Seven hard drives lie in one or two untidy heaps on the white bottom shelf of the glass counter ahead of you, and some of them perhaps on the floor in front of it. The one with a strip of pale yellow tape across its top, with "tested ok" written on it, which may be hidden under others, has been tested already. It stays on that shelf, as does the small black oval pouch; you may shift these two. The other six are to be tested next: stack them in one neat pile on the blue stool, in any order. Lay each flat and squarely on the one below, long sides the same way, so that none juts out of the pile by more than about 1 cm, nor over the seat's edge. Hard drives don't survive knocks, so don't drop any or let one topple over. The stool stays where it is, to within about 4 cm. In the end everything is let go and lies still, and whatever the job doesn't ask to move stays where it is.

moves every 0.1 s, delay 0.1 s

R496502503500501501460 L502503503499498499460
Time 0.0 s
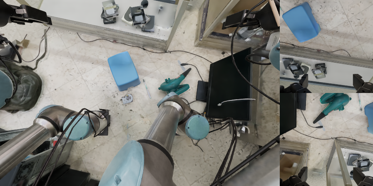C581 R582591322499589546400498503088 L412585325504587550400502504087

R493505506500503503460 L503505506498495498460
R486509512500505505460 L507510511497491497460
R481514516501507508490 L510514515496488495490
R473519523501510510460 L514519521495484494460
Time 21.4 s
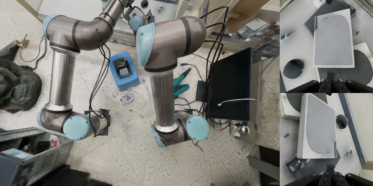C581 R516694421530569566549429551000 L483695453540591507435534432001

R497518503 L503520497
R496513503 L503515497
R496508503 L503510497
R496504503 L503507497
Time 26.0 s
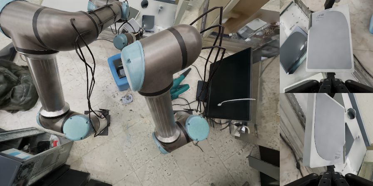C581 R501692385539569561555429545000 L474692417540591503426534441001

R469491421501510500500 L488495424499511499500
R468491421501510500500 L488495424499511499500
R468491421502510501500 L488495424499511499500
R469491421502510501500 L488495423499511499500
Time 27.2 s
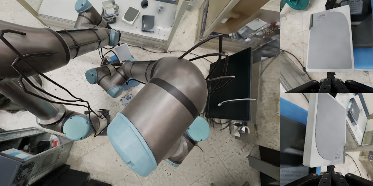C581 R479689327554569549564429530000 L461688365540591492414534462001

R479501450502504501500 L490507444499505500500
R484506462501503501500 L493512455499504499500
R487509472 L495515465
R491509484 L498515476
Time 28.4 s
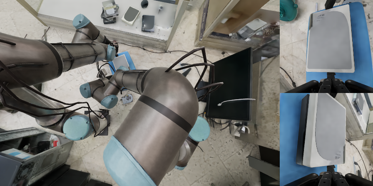C581 R473694310556569546565429527000 L457694349540591491412535467001

R497499504 L502503495
R497498504 L502503495
R497498504 L502502495
R497498504 L502502495
R497498504 L502502495
R497498504 L502502495
R497498504 L502502495
R497498504 L502502495
R497498504 L502502495
R497498504 L502502495
R498498502 L502502497
R499498500 L501502499
R500498498 L500502501
R501498496 L499502503
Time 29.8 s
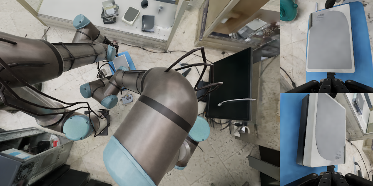C581 R473694310556569547565429527000 L457694349540591490412535467001

R502498494 L498501506
R502497492 L497500508
R502491493 L497492508
R501483495 L497485506
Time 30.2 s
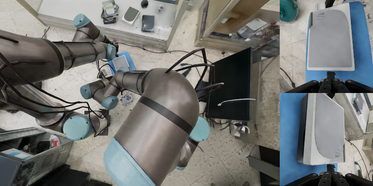C581 R473694309556568547565429526000 L457694350540591489412535467001

R503472502 L501473508
R505462508 L504463512
R514463525 L512463528500498501500
R523466542500498500500 L519467542500497501500
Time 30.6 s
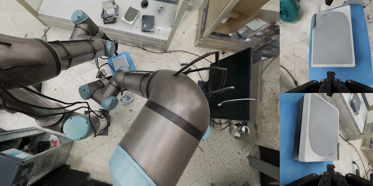C581 R474689309556569547565429526000 L457689352540591489412534466001

R535477560500493501500 L523478556499491503500
R545487573499488501500 L524489564499486504500
R552495582498482501500 L523498567497480506500
R557500587497478500500 L522504567496476507500
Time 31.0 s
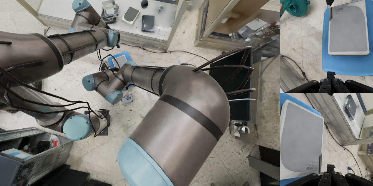C581 R481683321553569549565430530000 L462683363539592491414533461001

R558503590497475500500 L521506563495472507500
R559505591497473499500 L520508560495470508500
R557506592497471499500 L520508556494468507500
R555506592497470499500 L520508553493467507500
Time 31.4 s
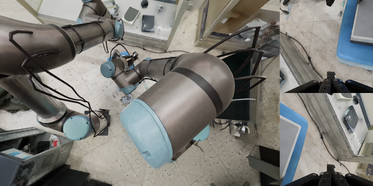C581 R495684343542571556558431544000 L467684379535594496423526442001

R552505593497469498500 L522508550492466507500
R550505593497469498500 L523508548492466507500
R548506595497469498500 L526509547491466506500
R546505597497469497500 L529509547491466506500
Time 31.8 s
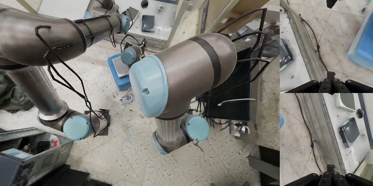C581 R508686365527573562544433560000 L473686391530595499441518421001

R544506598497469497500 L532509548491466505500
R542506600497470497500 L535509550491466504500
R541507601498471497500 L539509553491468503500
R540507601498472497500 L542509556491469503500
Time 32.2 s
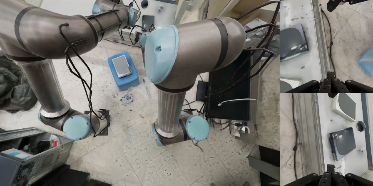C581 R518687388512575565526434571000 L480688402526597500465509407001

R537508595498476498500 L543509557492474502500
R535508589498480498500 L542510558493478501500
R532509576499486499500 L537511555495484501500
R529510566499491499500 L533512552497490501500
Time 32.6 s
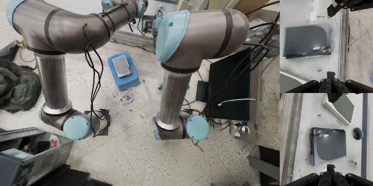C581 R527689411500576565509436576000 L490690416524597499487502401001

R523513549500495499500 L524515541498494500500
R518516535 L517517531
R511513522 L511515519
R507510512 L506511511
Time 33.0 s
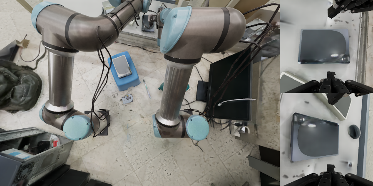C581 R533692424497576564505436577000 L497693426524597499493500400001

R504506506 L504507506
R502503503 L502504503
R501501502 L501502501
hold
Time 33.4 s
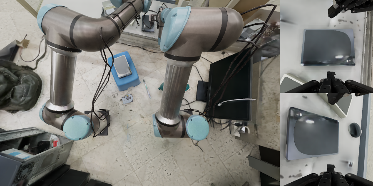C581 R534694426497576564504436577000 L498695428524597498494500400001

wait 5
R499506500 L500505501500501500500
R497511500500501501500 L501510502
R496519501 L501517502501502500500
R496524501 L501524503
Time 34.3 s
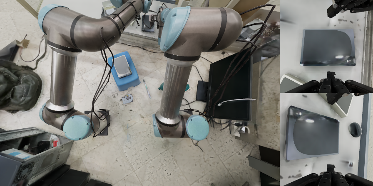C581 R534695426497576564504436576000 L498696428524597498494500400001

R495528501 L502527503
R496529500 L502530502
R496526500 L502528501
R496523500 L503525500
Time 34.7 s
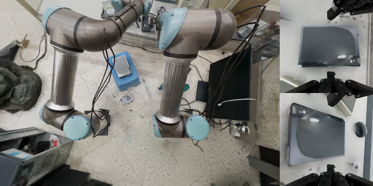C581 R533701427497576564505436576000 L499702429525597498493500400001

R495517500 L503519500
R495513500 L504514500
R494508500 L504509500
R494505500 L504506500
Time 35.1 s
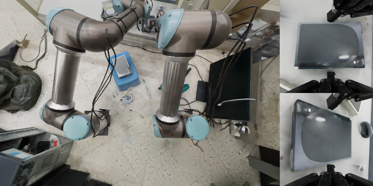C581 R533706427497576564505436576000 L500707429525597498492500400001

R494502500 L504503500
R494501500 L504501501
R495500500 L504500501
R494500500 L504500501
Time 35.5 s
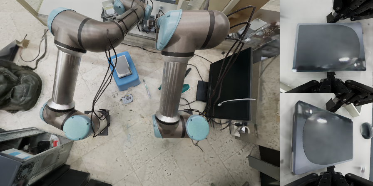C581 R531707427497576565505436576000 L501708429525597498492500400001

R494500500 L504500501
R494501500 L504500501
R493501500 L505500500
R492501500 L506500499
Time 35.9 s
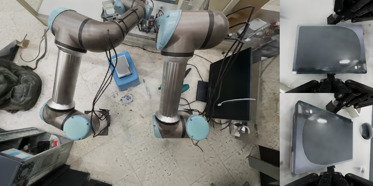C581 R531707427498576565506436576000 L501708429524597499493501400001

R492499500 L506497499
R492497499 L506495499
R493492499 L506491499
R493489499 L506487499
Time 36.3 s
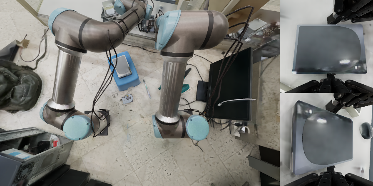C581 R531707427498576565506436576000 L501708429524597499493500400001

R493489499 L506487499
R493489499 L506488500
R493492500 L506490500
R493494499 L506493500
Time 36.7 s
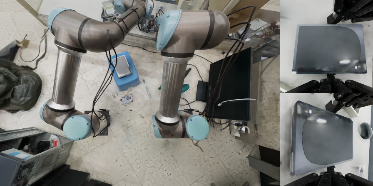C581 R531705427498577564506436577000 L501707429524597498493500400001

R493495500 L506494500
R493496500 L506494500
R493496500 L506494500
R493496500 L506494500
R493496500 L506494500
R493496500 L506494500
R493496500 L506494500
R493496500 L506494500
R493496500 L506494500
R493496500 L506494500
R492490499 L506489499
R492485498 L505483498
R489477492 L502475492
R486472486 L499470485500500499500
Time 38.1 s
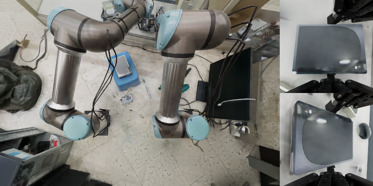C581 R531704427498577564506436577000 L501705429524597498493500400001

R480469475500498500500 L493468473500499499500
R476469466500497500500 L488467463500498499500
R470471454500495500500 L482469450500496499500
R465473445500493500500 L477472440500495499500
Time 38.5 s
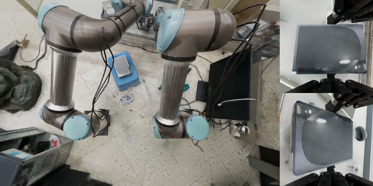C581 R528697422498577564505436577000 L498699423523597498494500400001

R461475438501491501500 L473474432501493499500
R459477433501490501500 L470476426501492499500
R457479431501489501500 L468477423501491499500
R456479430501489501500 L467478421501491499500
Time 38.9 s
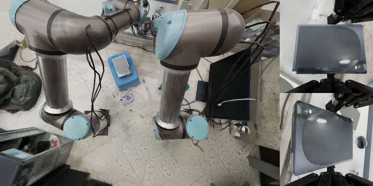C581 R521692408495577564501436577000 L491693408523597500500500400001

R456480429500488501500 L467478420501490499500
R456480429500488501500 L467479420501490499500
R456480429500487501500 L467479420501489499500
R456481429500487501500 L467479420501489499500
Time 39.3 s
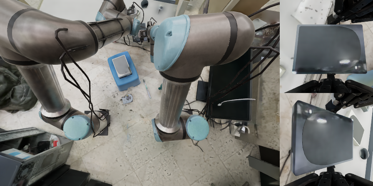C581 R512688392489577563494436577000 L482689389523597502508500400001

R456481429501487501500 L467479420501489499500
R456481429501487501500 L467480420501489499500
R456481429501487501500 L467480420501489499500
R456481429500487501500 L467480421501489499500
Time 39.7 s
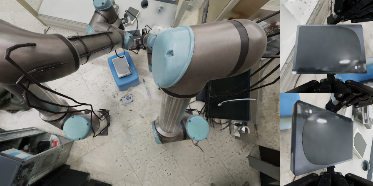C581 R502684376483577562487436576000 L473685370523597504518500402001

R456480428500488501500 L467480421501489499500
R456480427500488501500 L467480421501490499500
R457481427500489501500 L467481421501491499500
R457483426500489501500 L467482422501491499500
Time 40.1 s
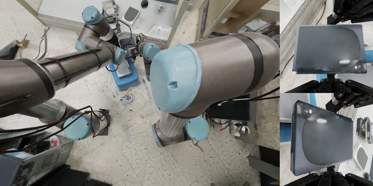C581 R493679359477577560480436574000 L464680351522597506527500404001

R459491430500491501500 L469490427501493499500
R462498435500492501500 L471498432501494499500
R469511447500494500500 L478511447501495499500
R475521458500495500500 L483521459501497499500
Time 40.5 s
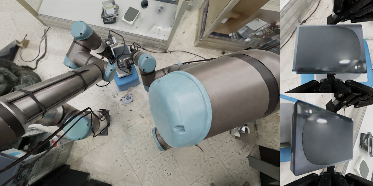C581 R484677343473577558475436573000 L455678333522597508534500406001

R482526472501497501500 L490525474
R488528482 L495526485
R492524489 L499521493
R494519493 L501517498
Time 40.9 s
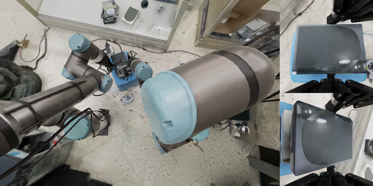C581 R480683336472577558473436572000 L451684325521597509536500407001

R495514495 L502511500
R496510496 L503508501
R496507497 L503505501
R496505497 L503503502
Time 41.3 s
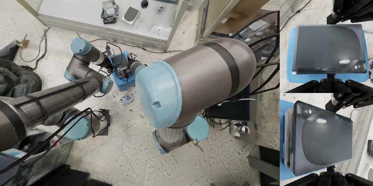C581 R479687335471576558473435572000 L451688324521597509536500407001

R496503497 L503501502
R496502497 L503500502
R496501497 L503499502
R496500497 L503498502
